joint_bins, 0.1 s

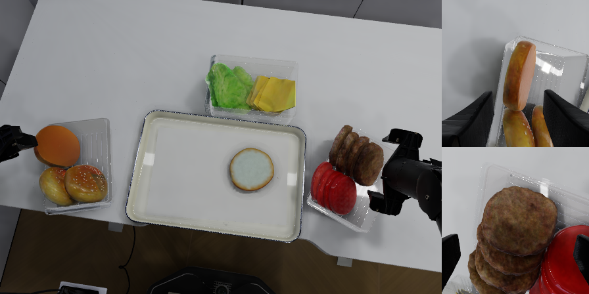R joints 7 88 -61 0 45 101, 353 -266 106, 39 1 -92, -92 10 -39, 100. L joints 44 90 -65 -29 67 24, 289 434 121, 37 -21 -90, 43 -82 37, 44. Camera 142 17 755, 30 5 -95, 15 -99 0

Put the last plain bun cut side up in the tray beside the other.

128 128 128 128 128 128 255 125 130 131 127 122 128 112
